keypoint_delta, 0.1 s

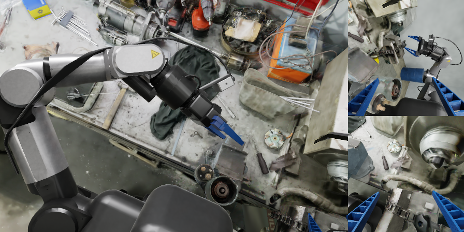R 430 766 -77, 4 82 57, 100 -2 -4, 101. L 140 647 126, 75 36 -55, 22 -92 -32, 100. Camera 996, 0 96 27, 100 0 0

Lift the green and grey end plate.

L467520566541459581511469461
